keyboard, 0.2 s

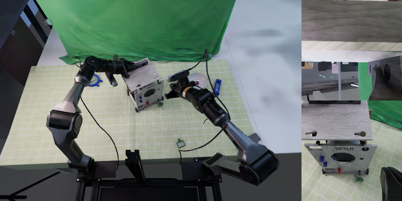R 103 663 451, -37 63 69, 88 -2 48, 0. L -87 672 575, 75 50 44, -49 -3 87, 16. Camera 934, 0 87 49, 100 0 0

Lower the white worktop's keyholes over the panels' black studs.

L> x16
